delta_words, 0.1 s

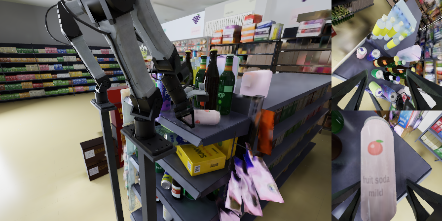R 100 230 543, 49 87 0, -10 6 -99, 90. L -108 -115 948, 62 65 43, 78 -54 -31, 82. Camera 482, 0 34 94, 100 0 0

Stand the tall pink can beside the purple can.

R right 10 up 6 away 6 tipaway 2 ccw 1 tipleft 9 open 1 L tipaway 0
